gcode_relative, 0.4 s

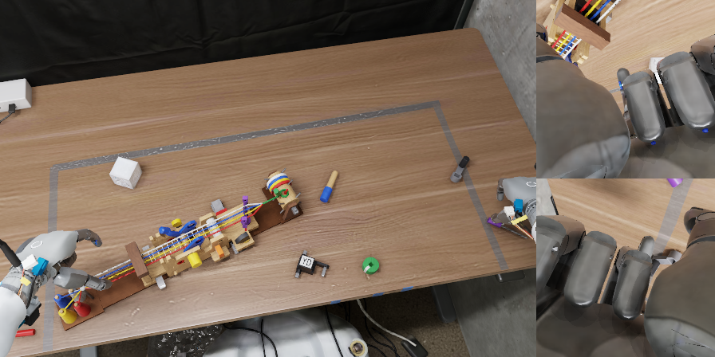R 411 -523 92, 1 -14 -99, -81 58 -9, 35, tips -64 -141 233, -61 -186 234, -30 -145 134, -9 -147 131, 10 -153 122. L 402 344 200, -8 -25 -96, 97 20 -14, 78, tips -72 124 225, -72 217 225, -30 153 127, -9 155 123, 10 161 115. Camera 47 80 1131, 46 -9 -88, -19 -98 0

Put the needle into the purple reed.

T1 G91 G1 X-1.4 Y-10.9 Z-19.5 A-0.7 B-0.6 C-2.1 S35.3
T2 G91 G1 X0.0 Y0.0 Z0.0 A0.0 B0.0 C0.0 S80.1
